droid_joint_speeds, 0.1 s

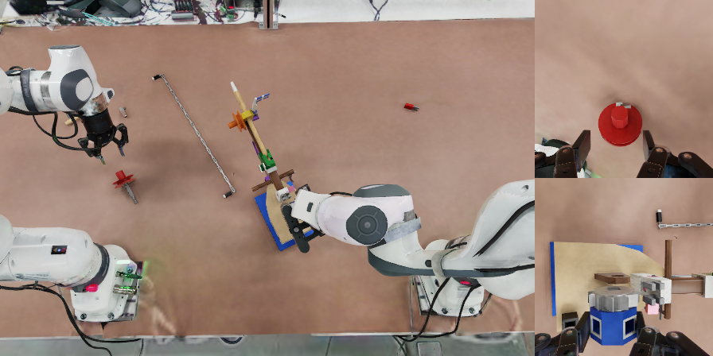R joints 40 -15 37 -156 -25 160 -17, 141 -79 179, 34 21 -92, 82 41 40, 46. L joints 0 1 -3 -143 -1 119 -41, 332 514 115, -46 2 -89, 56 -77 -31, 55. Camera -85 18 1042, 34 0 -94, -1 -100 -1

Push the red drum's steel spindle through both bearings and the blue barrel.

[-0.02, 0.01, 0.01, 0.01, -0.02, 0.01, 0.01, 0.93, 0.00, 0.00, 0.00, 0.00, 0.00, 0.00, 0.00, 0.36]
